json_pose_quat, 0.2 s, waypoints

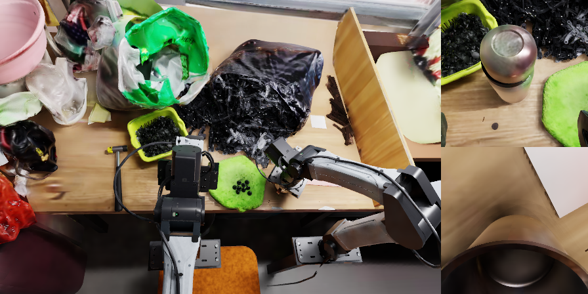R 207 -105 24, 16 -12 -98, -57 -82 1, 65. L 192 207 208, 72 -5 -69, -7 -100 0, 97. Camera -110 200 854, 48 -10 -87, -4 -99 9
{"right": {"position": [0.207, -0.105, 0.024], "rotation": [0.035, 0.950, -0.295, 0.093], "gripper": 0.065}, "left": {"position": [0.192, 0.207, 0.208], "rotation": [0.012, 0.920, -0.031, 0.392], "gripper": 0.097}}

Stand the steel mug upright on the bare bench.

{"right": {"rotation": [0.035, 0.950, -0.297, 0.093], "gripper": 0.084}, "left": {"position": [0.192, 0.208, 0.219], "rotation": [0.011, 0.914, -0.026, 0.404], "gripper": 0.098}}
